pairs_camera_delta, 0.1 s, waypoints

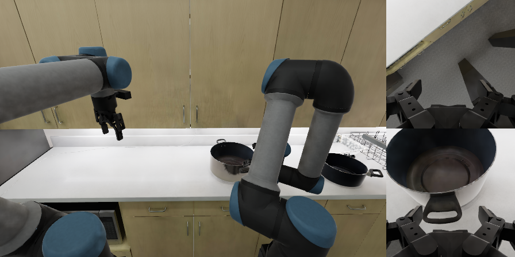R 338 210 1036, -17 44 88, 98 -2 20, 85. L -303 24 679, 1 90 43, 82 24 -53, 85. Camera 800, 0 -91 -41

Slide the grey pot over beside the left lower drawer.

R: position x=-8 y=+19 z=-7 rotation rx=+3.7 ry=-2.4 rz=-3.6 | L: position x=+0 y=+0 z=+0
